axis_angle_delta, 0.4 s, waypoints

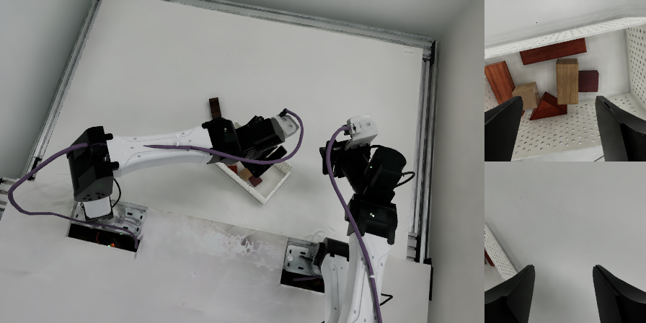R 265 -253 204, 78 39 -48, 44 -90 -2, 52. L 229 -69 122, 37 -31 -88, -64 -76 0, 64. Camera -31 -84 998, 26 5 -96, 21 -98 0

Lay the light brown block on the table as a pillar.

right position: 0.1 0.0 0.1; rotation: -0.73 0.40 -0.55 0.7
left position: -0.3 -0.9 -2.1; rotation: -0.81 -0.58 -0.11 0.5; gripper: 6.3
